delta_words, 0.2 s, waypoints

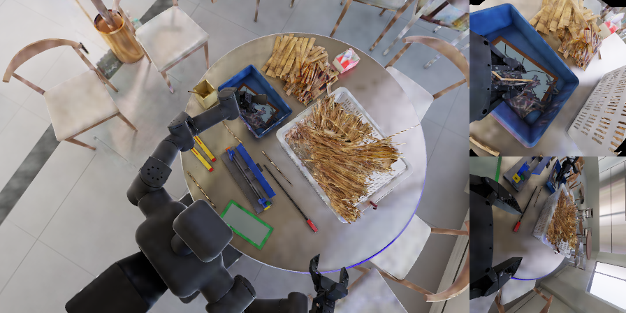R 409 1187 -191, 38 56 74, 89 0 -46, 108. L 112 1392 567, 42 89 14, -8 19 -98, 29. Camera 1450, 0 98 20, 100 0 0

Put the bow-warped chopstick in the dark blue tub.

L right 0 tipaway 0 open 1
